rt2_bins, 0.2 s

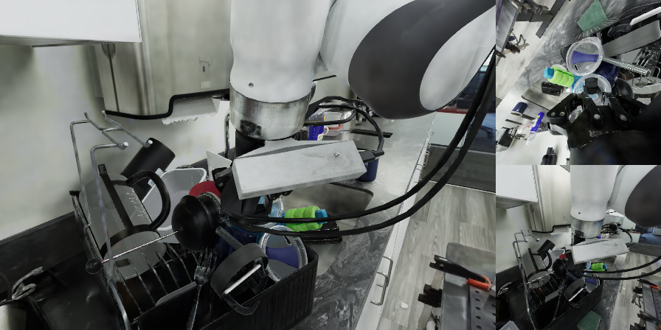R 471 227 364, 27 -30 -92, 64 77 -6, 30. Camera 248 568 586, 54 -77 -35, -82 -58 0

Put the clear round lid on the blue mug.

0 125 130 143 128 128 128 255
